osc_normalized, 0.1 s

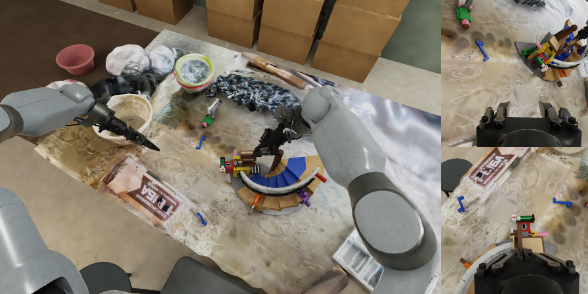R 584 55 178, -20 43 -88, 90 44 2, 6. L 470 377 167, 18 -75 -64, -36 -65 66, 51. Camera 135 -39 949, 47 23 -85, 44 -90 0

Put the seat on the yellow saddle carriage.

[0.002, 0.000, -0.005, 0.000, 0.000, 0.000, 1.00, 0.000, 0.000, 0.000, 0.000, 0.000, 0.000, -0.17]
